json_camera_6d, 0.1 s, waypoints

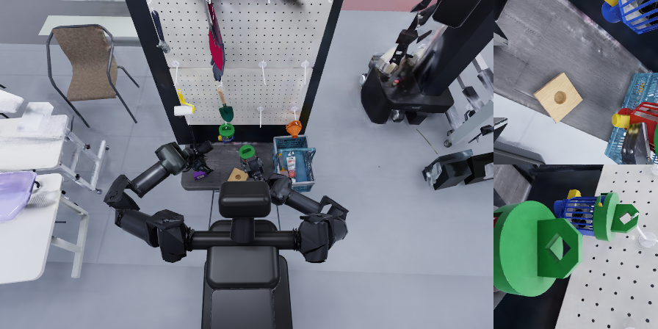R 9 -40 1387, -29 -66 70, 92 -39 2, 62. L -197 4 1397, 44 19 88, 46 79 -40, 70. Camera 1480, 0 -46 -89
{"right": {"position": [0.009, -0.040, 1.387], "rotation": [-0.258, -0.646, -0.718, 0.922, -0.387, 0.017], "gripper": 0.062}, "left": {"position": [-0.197, 0.004, 1.397], "rotation": [0.773, -0.579, -0.260, 0.461, 0.794, -0.396], "gripper": 0.070}}

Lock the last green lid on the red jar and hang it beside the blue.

{"right": {"position": [0.019, -0.053, 1.387], "rotation": [-0.211, -0.671, -0.711, 0.949, -0.314, 0.015], "gripper": 0.023}, "left": {"position": [-0.225, 0.010, 1.425], "rotation": [0.762, -0.590, -0.269, 0.472, 0.789, -0.393], "gripper": 0.070}}
